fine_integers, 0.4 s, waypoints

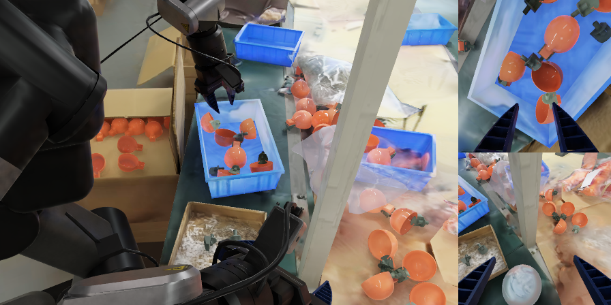R 241 -405 259, 74 33 -59, 41 -91 0, 102. L 417 167 137, 20 -6 -98, -97 -18 -18, 43. Camera 14 -645 774, 34 66 -67, 89 -46 0
24087,-40476,25858,-25830,-5539,-13226,10220,41748,16676,13687,-23389,19586,-2949,4325

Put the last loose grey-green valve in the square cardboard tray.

24087,-40476,25858,-25830,-5539,-13226,10220,37393,9847,11945,-27518,15133,-1456,4272
